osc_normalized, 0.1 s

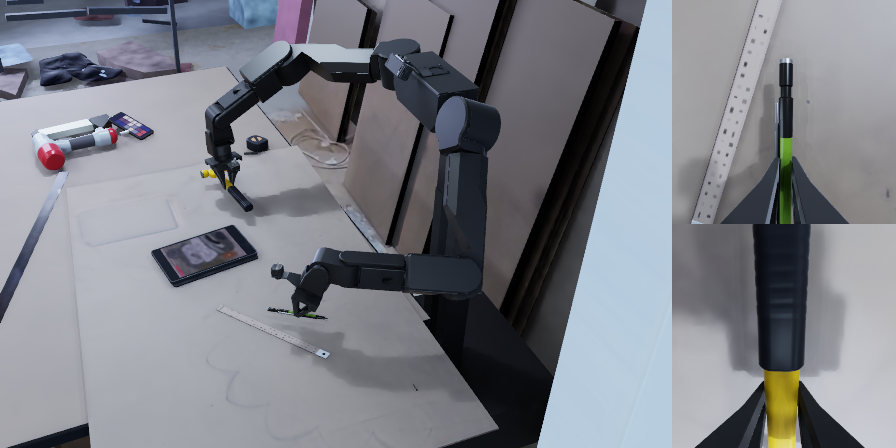R 487 -384 51, -4 16 -99, 98 18 -1, 23. L 459 258 46, 32 -20 -92, -56 -83 -1, 9. Camera 832 1541 1220, -28 -77 -56, -94 34 0

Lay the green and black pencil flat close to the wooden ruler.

[0.001, -0.002, -0.026, 0.000, 0.000, 0.000, 1.00, 0.002, 0.007, -0.017, 0.001, -0.001, 0.006, 1.00]
